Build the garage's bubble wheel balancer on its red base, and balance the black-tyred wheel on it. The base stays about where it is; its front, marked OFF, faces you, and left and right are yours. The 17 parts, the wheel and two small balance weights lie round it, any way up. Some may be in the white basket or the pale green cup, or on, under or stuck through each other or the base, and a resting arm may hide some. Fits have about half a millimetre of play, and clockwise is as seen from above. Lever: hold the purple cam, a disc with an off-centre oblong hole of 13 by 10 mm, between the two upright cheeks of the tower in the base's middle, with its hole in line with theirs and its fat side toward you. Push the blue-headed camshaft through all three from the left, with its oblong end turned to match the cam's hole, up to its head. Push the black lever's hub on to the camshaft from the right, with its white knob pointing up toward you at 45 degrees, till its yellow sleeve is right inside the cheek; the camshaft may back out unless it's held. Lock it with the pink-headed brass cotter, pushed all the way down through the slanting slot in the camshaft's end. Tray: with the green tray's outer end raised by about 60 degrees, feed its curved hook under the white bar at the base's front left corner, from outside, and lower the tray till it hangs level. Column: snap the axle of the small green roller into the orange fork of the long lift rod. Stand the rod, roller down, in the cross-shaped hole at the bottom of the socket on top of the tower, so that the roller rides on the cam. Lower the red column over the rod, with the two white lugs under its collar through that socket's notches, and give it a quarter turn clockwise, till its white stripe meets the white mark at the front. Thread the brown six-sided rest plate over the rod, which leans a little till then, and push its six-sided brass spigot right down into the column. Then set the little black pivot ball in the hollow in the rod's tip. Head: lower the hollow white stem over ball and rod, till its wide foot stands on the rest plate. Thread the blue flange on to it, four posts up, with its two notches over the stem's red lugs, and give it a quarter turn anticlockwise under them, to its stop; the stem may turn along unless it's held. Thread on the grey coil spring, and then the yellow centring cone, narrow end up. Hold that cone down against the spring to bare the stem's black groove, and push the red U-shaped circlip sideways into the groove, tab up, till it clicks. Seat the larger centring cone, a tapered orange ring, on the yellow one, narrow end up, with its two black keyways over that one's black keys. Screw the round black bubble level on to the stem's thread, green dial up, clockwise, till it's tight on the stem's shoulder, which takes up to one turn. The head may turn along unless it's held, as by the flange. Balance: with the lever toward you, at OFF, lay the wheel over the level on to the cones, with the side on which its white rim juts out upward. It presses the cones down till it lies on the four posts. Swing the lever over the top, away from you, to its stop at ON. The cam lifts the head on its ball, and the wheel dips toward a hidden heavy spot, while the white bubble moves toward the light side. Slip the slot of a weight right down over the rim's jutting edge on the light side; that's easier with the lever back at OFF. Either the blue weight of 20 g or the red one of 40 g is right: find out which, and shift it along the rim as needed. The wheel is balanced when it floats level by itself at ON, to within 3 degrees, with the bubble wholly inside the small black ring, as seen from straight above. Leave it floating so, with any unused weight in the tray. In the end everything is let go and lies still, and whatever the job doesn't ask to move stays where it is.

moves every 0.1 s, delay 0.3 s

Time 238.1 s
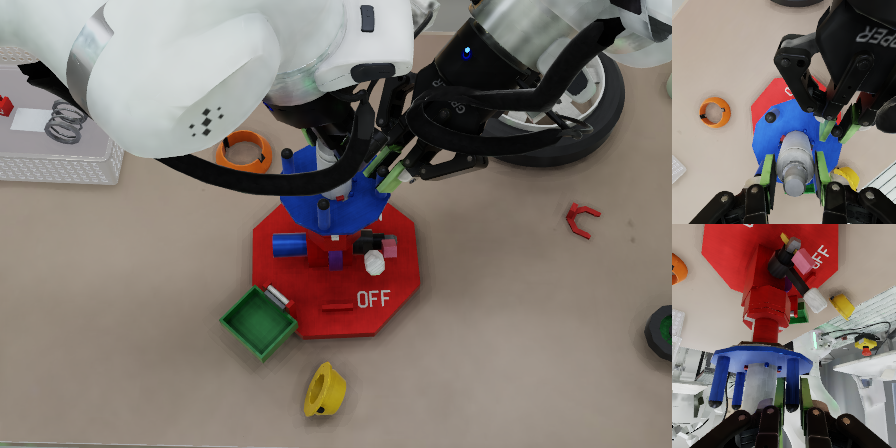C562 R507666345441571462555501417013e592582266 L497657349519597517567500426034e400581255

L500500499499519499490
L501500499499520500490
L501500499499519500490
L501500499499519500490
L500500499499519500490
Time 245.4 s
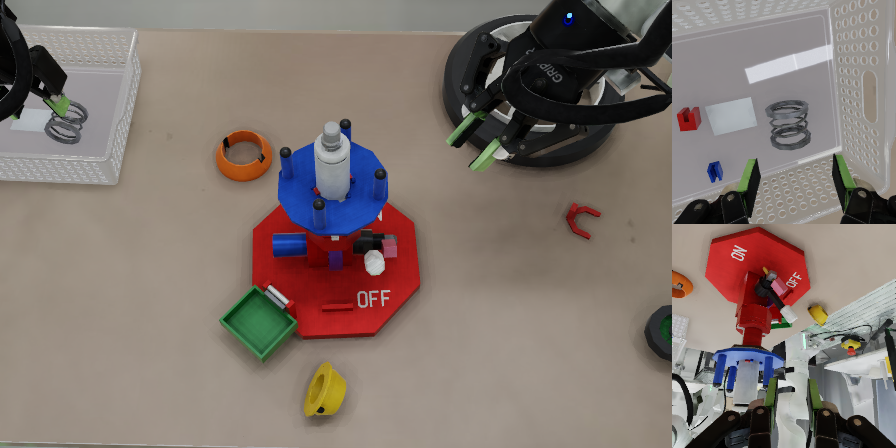C562 R527659348441571461556501417027e596581263 L404702392529596498595471489064e399588285

hold
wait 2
L501503499500501499500
L501507500500501498500
L502513500499500497500
L503517500499500497500
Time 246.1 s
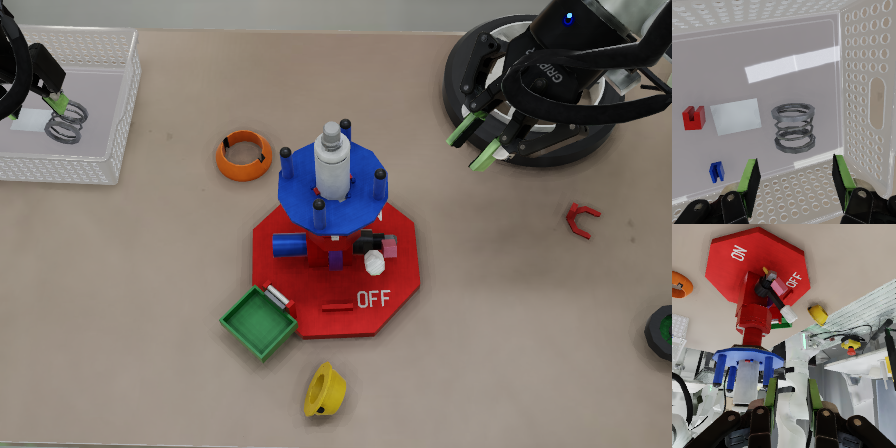C562 R527659348441571461556501417027e596581263 L404702392529596498595471489064e399589286

L505516501
L505514501
L505512500
L504513500
L503510500
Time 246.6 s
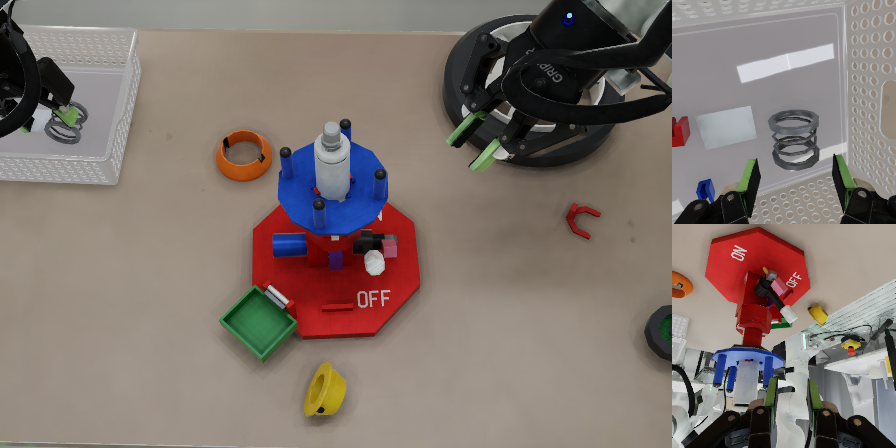C562 R527659348441571461556501417027e596581263 L407710392533594496594467489064e400591290

L502506500
L500502500501500500460
L500500500501500500460
L500500500500500500460
L501500499500500500460
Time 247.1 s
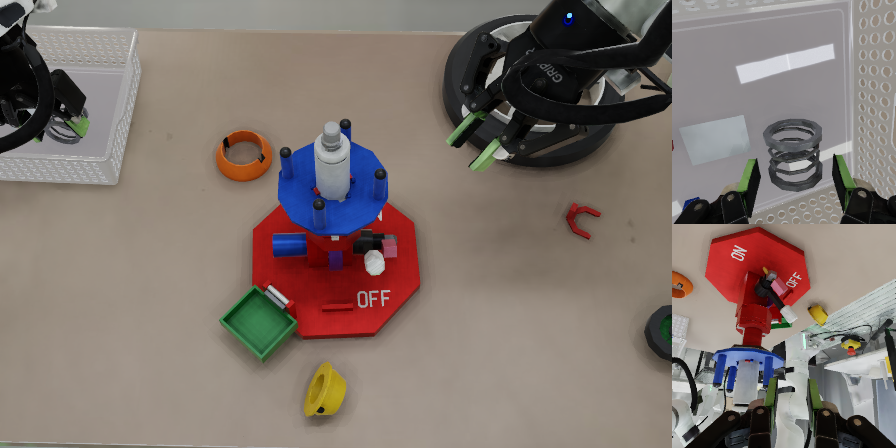C562 R527659348441571461556501417027e596581263 L408713392533594497594467489057e401592292

L500500500500500500460
L500500500500500500460
L500500500500500500460
hold
R497499507499500500533 L500495500
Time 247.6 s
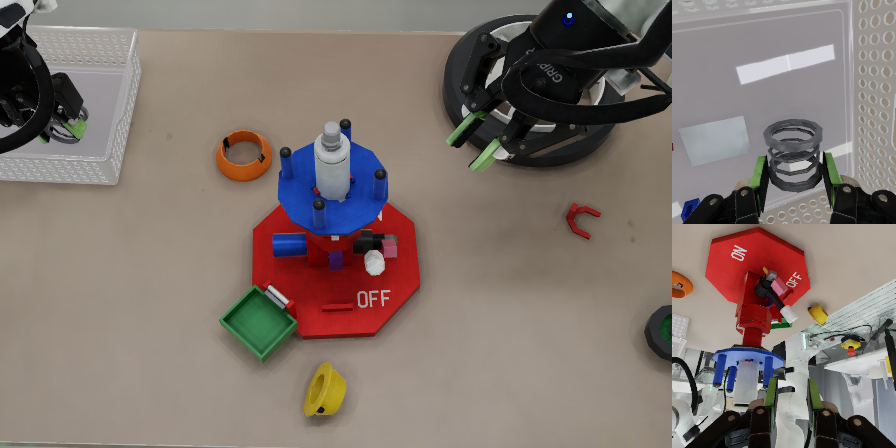C562 R527659348441571461556501417027e596581264 L408714392533594497594467489047e401592291

R493499514499500501533 L500490500
R480496528498500503531 L499478499
R471495536497500505523 L499469499
R460492535496500505515 L501465497500501498490
R455491530496501505507 L505467495500503497490
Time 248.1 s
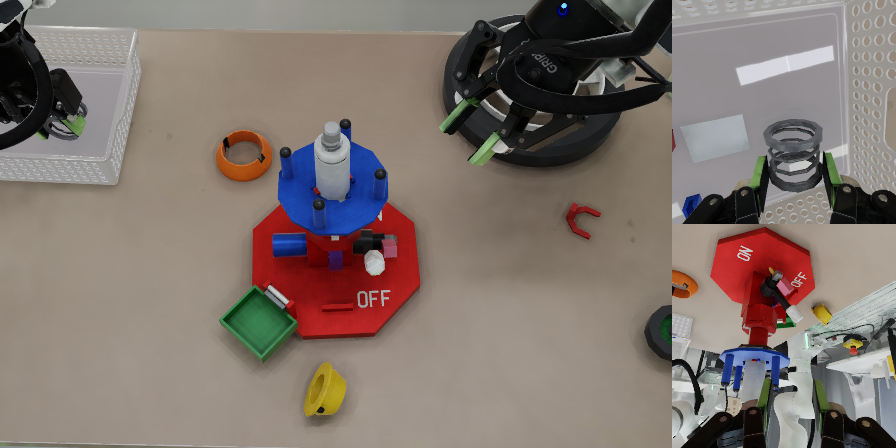C562 R522659355439568460555501417049e593584271 L408707392533594498594467488047e400590288

R450489523496501505500 L514472488503509492490
R449490520496500505500 L522473484505515488490
R448491516496500505500 L528476479505517484490
R447491513496501505500 L529477478506518484490
R447490506497501505500 L531477479506518483490
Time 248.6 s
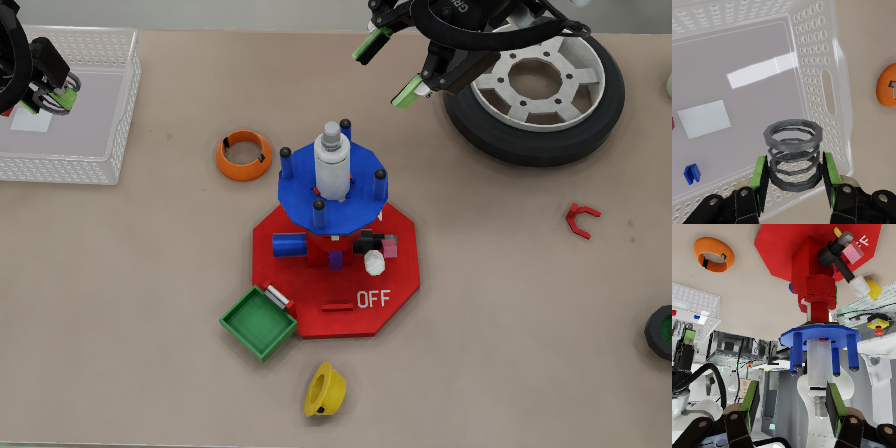C562 R500655367433561457554500416060e584590285 L414692388543590496587457475047e397587281

R446491502497501505500 L531476478506518483490
R449492494497501505500 L530476478506519483490
R453493488497500505500 L530476479506519483490
R469495487497500504500 L530475479506518483490
R481496491498501502500 L529475479506518483490
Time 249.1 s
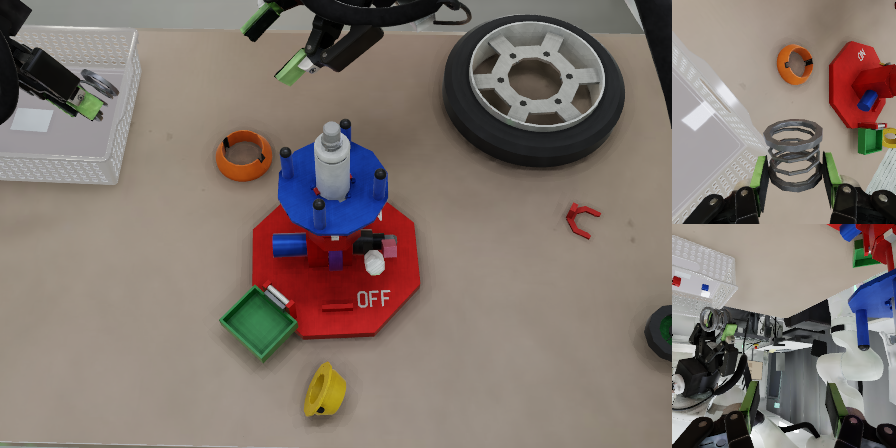C562 R472651369428552454553500415060e576598294 L430680376566574486556440443047e395584275

R495498498 L530475478506519483490
L530476479506519483490
L528477481505518484490
L527479482505517484490
L519484487504512489490
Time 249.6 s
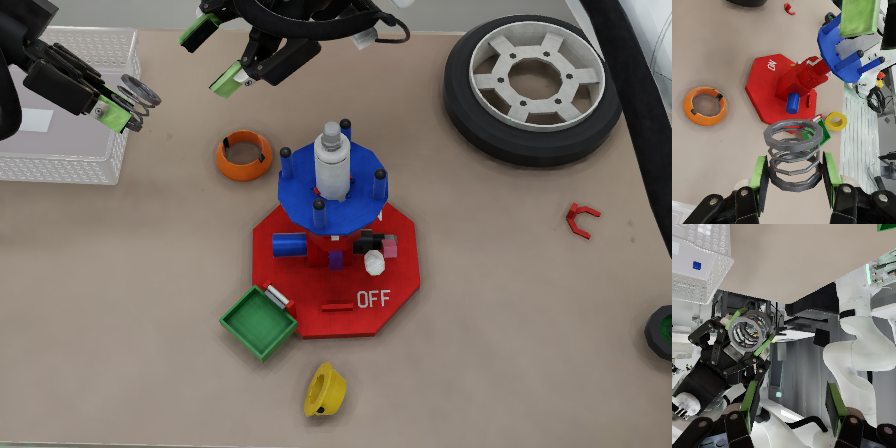C562 R463649364426549454553499415060e573599294 L446666363578554468512437423047e395584275

L512490492502507493490
L504495497501503497490
L501499500
hold
hold
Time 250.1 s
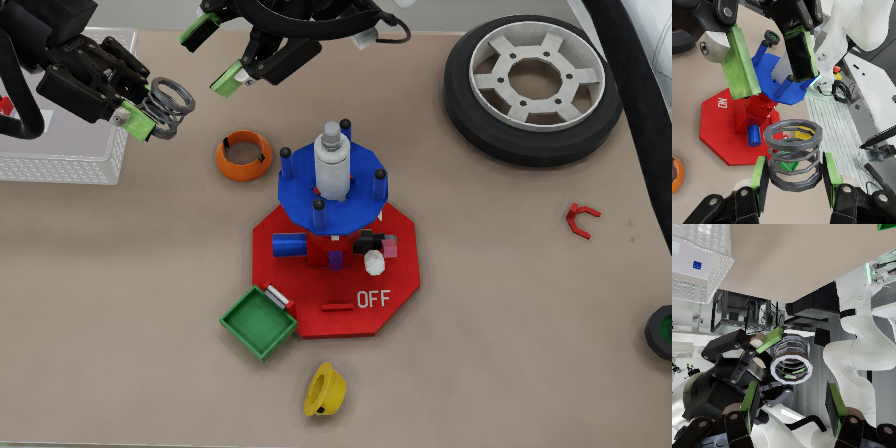C562 R463649365426549454553499415060e573599294 L455659357579542455486442420047e397585278

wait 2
R497502498
R494504496499501500500
R489508492498501499500
R486509490498502498500
R486508491
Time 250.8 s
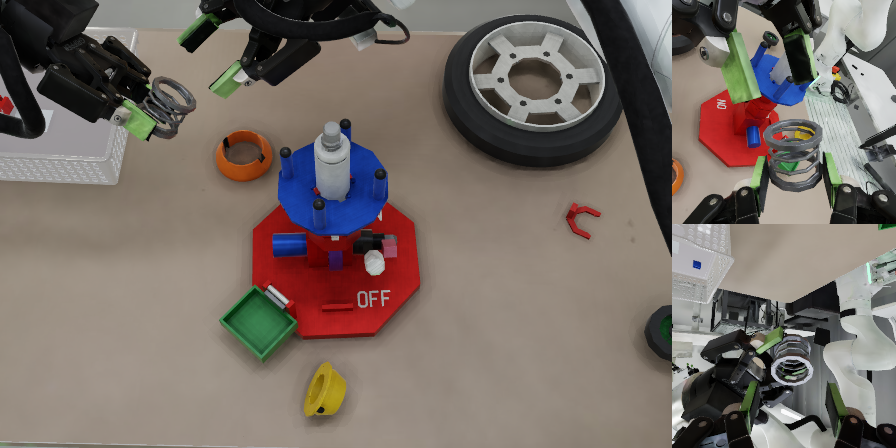C562 R461650364426548453552498415060e572599294 L455659357579542455486442420047e397585278

R489507493
R495504496
R496502498
R498501499
hold
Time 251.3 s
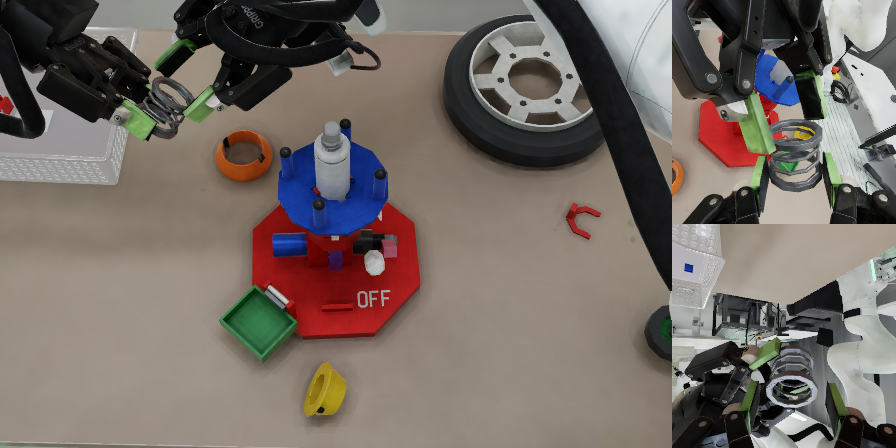C562 R456654360426549454551496414060e571599293 L455659357579542455486442420047e397585278

R500501500500500500460
R500500500500500500460
R500500500500500500460
R500500500500500500460
R500500499500500500460
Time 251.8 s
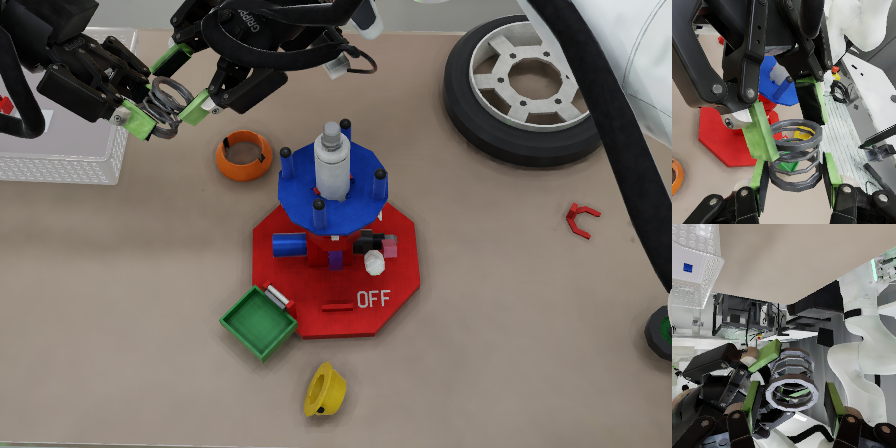C562 R456654360426548454551496414048e570599293 L455659357579542455486442420047e397585278

R500500499500500500460
R500500499500500500460
hold
L500500500500500500514
L500500500500500500511
